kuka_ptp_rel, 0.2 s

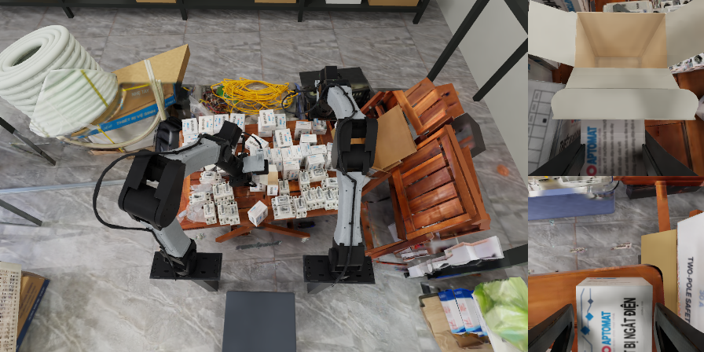R joints 2 141 123 -52 0 -1, 560 -205 42, 35 2 -94, 5 -100 0, 60. L joints -21 96 56 -36 30 63, 273 36 57, 1 -54 -84, -100 -4 2, 31. Camera -154 -7 869, 48 1 -88, 2 -100 0

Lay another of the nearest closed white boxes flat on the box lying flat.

R: PTP_REL {A1 0.02, A2 -1.54, A3 0.20, A4 -1.81, A5 0.02, A6 0.01}
R: GRIP(59.3)
L: PTP_REL {A1 2.71, A2 -1.33, A3 -0.21, A4 -2.22, A5 0.62, A6 2.53}
L: GRIP(22.0)
